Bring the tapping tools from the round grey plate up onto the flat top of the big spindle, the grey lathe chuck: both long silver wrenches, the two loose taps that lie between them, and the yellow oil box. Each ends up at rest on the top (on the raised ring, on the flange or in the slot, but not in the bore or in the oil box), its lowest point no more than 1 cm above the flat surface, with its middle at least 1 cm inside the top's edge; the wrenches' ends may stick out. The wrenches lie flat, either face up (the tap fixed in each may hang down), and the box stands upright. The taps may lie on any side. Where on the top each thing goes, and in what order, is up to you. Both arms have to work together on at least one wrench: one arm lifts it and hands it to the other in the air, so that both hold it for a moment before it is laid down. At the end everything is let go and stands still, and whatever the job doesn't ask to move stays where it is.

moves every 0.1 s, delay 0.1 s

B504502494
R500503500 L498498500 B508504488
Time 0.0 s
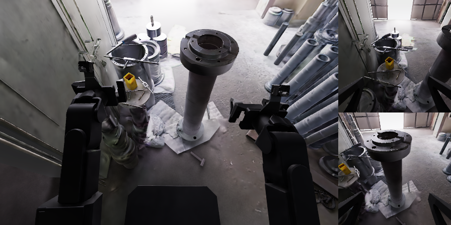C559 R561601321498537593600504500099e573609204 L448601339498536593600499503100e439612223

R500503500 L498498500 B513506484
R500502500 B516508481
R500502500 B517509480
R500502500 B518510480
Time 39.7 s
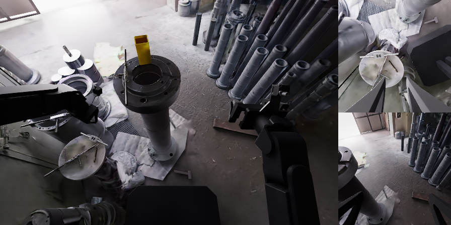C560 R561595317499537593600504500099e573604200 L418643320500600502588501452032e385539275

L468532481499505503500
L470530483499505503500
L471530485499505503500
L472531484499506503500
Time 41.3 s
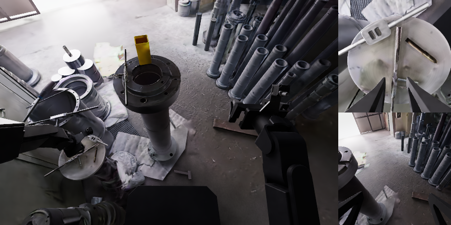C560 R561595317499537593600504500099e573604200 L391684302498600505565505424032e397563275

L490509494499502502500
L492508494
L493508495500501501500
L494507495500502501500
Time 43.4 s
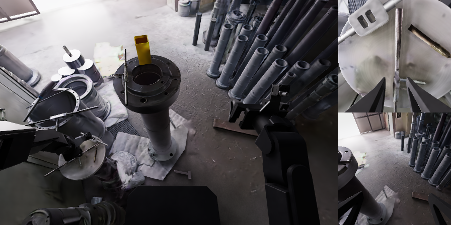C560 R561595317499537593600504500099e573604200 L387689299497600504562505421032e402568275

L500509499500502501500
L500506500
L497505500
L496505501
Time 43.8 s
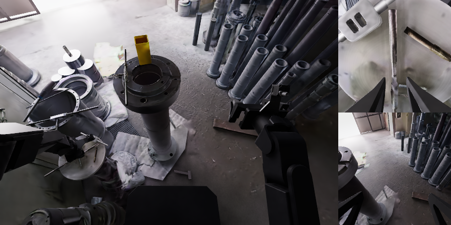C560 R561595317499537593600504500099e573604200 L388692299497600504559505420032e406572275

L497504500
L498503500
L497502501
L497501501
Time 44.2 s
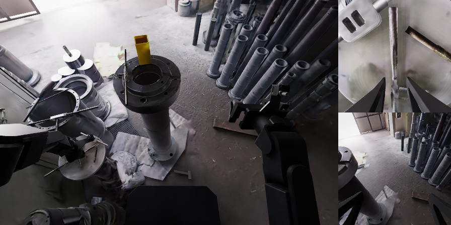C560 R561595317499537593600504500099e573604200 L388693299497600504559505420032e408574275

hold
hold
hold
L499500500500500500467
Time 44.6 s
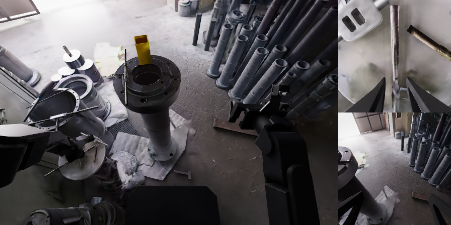C560 R561595317499537593600504500099e573604200 L388694299497600504559506420032e409575275

L499500500500500500467
L498500500500500500481
L500500500500500500493
L500500500500500500493
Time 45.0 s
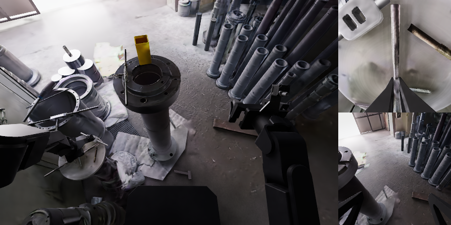C560 R561595317499537593600504500099e573604200 L387694299497600504559505420008e409575275

L501500500500500499493
L499497503
L496495506
L495493508
L493492509
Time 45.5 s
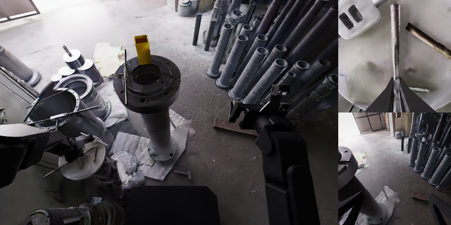C560 R561595317499537593600504500099e573604200 L387693298497600503559504420008e409574276

L494489507
L494484509
L497473508
L491464504
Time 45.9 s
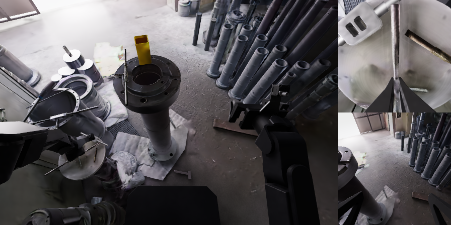C560 R561595317499537593600504500099e573604200 L388690300496600502558504419008e404569276

L495457503
L503457504501498498493
L513458506501498496493
L513472507502498496493
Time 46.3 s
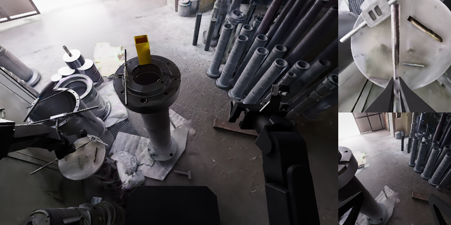C560 R561595317499537593600504500099e573604200 L385677299494600501559505419008e392557274

L513472509503496497493e480479487
L514468508501493499493e479478485
L518460510502492497493
L511471508502495497493
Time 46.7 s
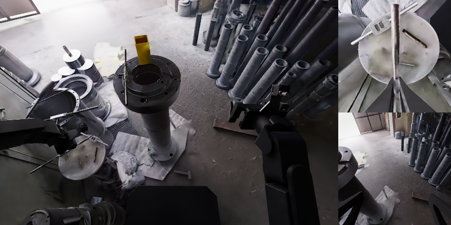C560 R561595317499537593600504500099e573604200 L391666300494600500564504423008e385549270

L516471513503494497493
L519469513502491499493
L525463515503492497493
L516472513503495497493
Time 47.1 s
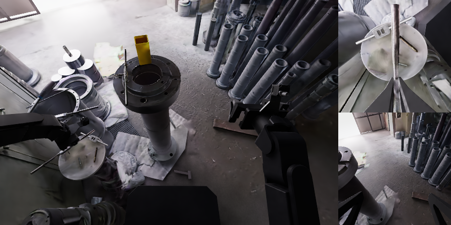C560 R561595317499537593600504500099e573604200 L397659303494600500570504429008e382544268

L516473512502494498493
L516469511501490499493
L524462516503491497493
L517471514503495497493
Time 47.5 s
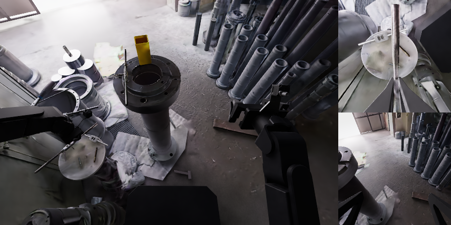C560 R561595317499537593600504500099e573604200 L406649307495600499579504438008e380540267

L517473511503495498493
L516470510501491500493
L525463514502491497493
L518471514504495497493e495495494
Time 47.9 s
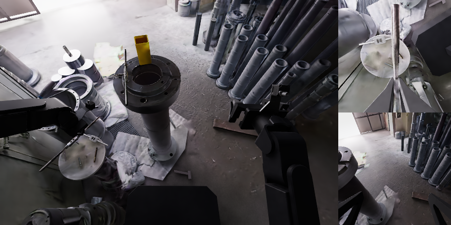C560 R561595317499537593600504500099e573604200 L413640309495600499585504447008e379538267

L517472512503495498493e496496494
L517469511502491499493
L526467508501492497493
L521475508502496497493
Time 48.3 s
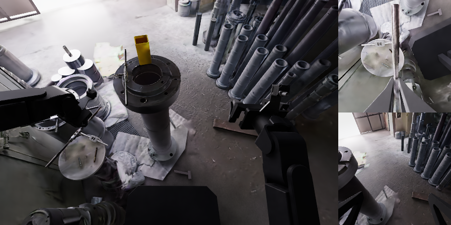C560 R561595317499537593600504500099e573604200 L418633312494600499589504455008e379537267

L521472513503496498493
L523469513502492499493
L534464516503493496493
L530472514503498496493
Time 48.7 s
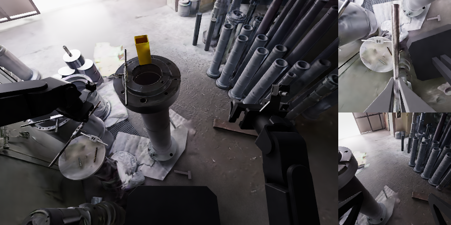C560 R561595317499537593600504500099e573604200 L423624314493600498594506466008e379536268

L525473512502497497493
L523470511501493498493
L532463515503493497493
L527472513503497497493
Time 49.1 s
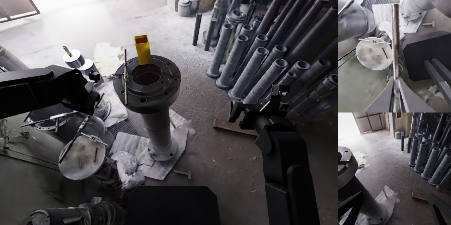C560 R561595317499537593600504500099e573604200 L432614318494600498597505477008e382535273

L527475511503497497493
L526473510501493498493
L533468515502494497493
L537470517503494497493
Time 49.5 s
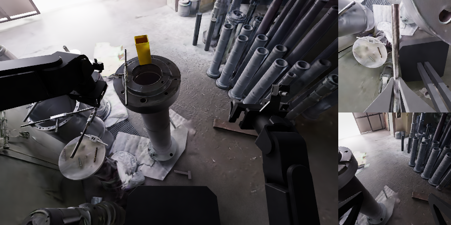C560 R561595317499537593600504500099e573604200 L439608320495600497599505486008e386535278

L536475515503493497493e522486528
L537480514502493497493e525485529
L535481516503495500493
R489499501497497500490 L536489514501494499493
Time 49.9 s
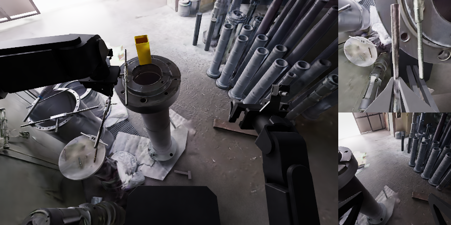C560 R561595317499537593600504500099e573604201 L454599326498600499600502499008e397532290

R479498503493494500490 L535493514501493499493
R468492507492491500485 L534493517501491499493e532496524
R464486509493490499491 L534494517501492499493e533495523
R463484508494490499484 L534492521503492500493
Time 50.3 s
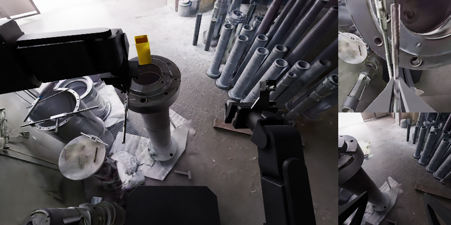C560 R552597318489552585599505509079e572606208 L468599329499600497599501510008e409534299

R463486507493490498490 L533496518501491499493
R463488507492490497484 L533498516501492499493
R462487509493490496490 L533497516501492499493
R473490508496493497495 L524496512501494499493
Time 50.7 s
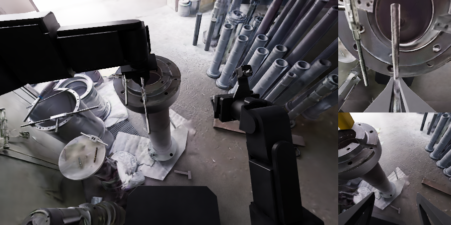C560 R537594319479563574597504524057e570607220 L481599335497600499598503521008e422535305

R476492507496494497490 L525496515501493498493
R476499505492494495490e498498531 L527497519501491498493
R471496508494493495494e497497536 L533499519500491498493
R481495508497494496500 L526499512500494498493
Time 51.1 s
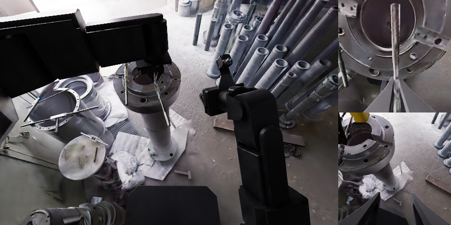C560 R526591320474570567594503534046e567607231 L491599340499600500595502530008e433536308

R488500505497496496490 L516499514500494499493
R487501503496496496490 L510500516500493499493e517497504
R484498504497496497495 L511499517500493499493
R485496505498497498500e503495522 L513496513500496499493
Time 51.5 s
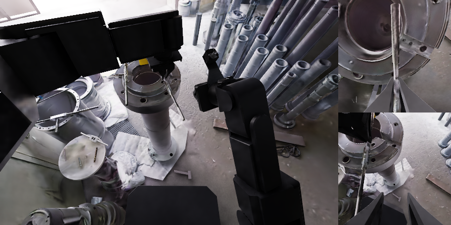C560 R522590321473574561592501539036e567606239 L497601344499600498593502537008e441537310

R489499504498498498500e507495519 L510495513501496499493
R493500504499497497500 L507495512501497499493
R496502503498498498500 L506494511501497499493
R495502502498498498500e542481534 L507494510501497499493
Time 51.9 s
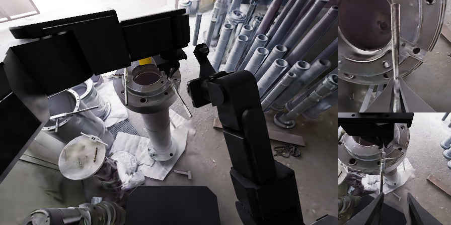C560 R518589322473576559592502539036e570603247 L499602346498600497591503541008e446538311

R495501502498496496500e546477539 L508493510502497498493
R496501502498495495500 L507493511502498498493
R493503499498496498500e514489517 L505495507
R497504499e503498503 L502496505
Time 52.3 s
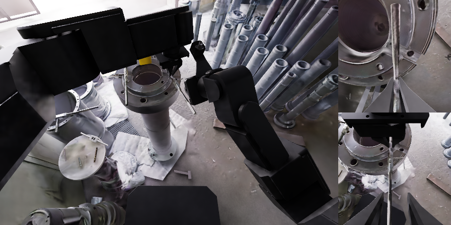C560 R516588323473577558590499543036e582597258 L501602349499600498590502543008e448538311

R499505498 L502495503
R500506498 L502495503
R499505499 L502495503
R499505499 L502495503
R499504499 L502495503
R499503498 L501496502
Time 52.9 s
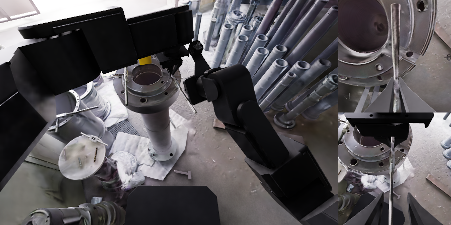C560 R516589323473577557590499543036e582596259 L501602349500600498590501543008e449538311

R501501499 L501496502
L501497501
hold
hold
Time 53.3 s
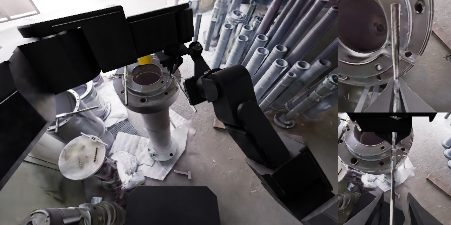C560 R516589323473578557590499543036e583596259 L502601350500600499590500543008e449537311

hold
R496509504
R494517507
R493523506
R494515502e503498502
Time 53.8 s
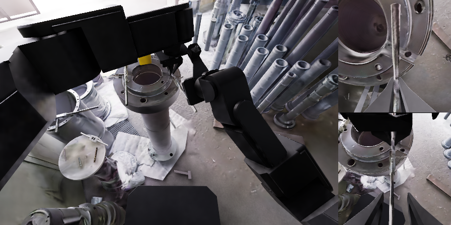C560 R516594325474578557591499542036e583596259 L502601350500600499590500543008e449537311

R494511502e504496505
R496508505
R499507508
R498506506
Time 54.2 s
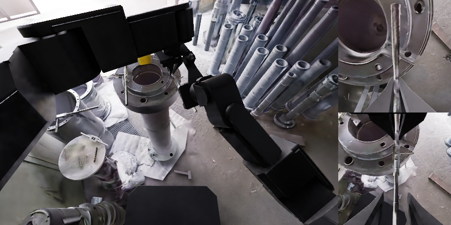C560 R514599325473579556590500543036e583596259 L502601350500600499590500543008e449537311

R497505505
R496505505e503495507
R495505504e504495508
R498503506
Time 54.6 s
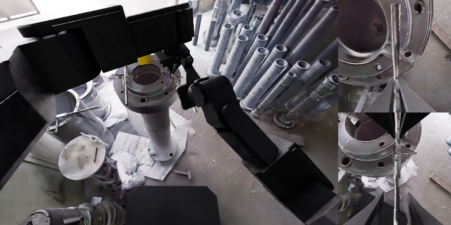C560 R512602326473579555590500544036e583596259 L502601350500600499590500543008e449537311

R500500505501500500464
R500499503501500500464
R500498502501500500479
R499497502501499500493
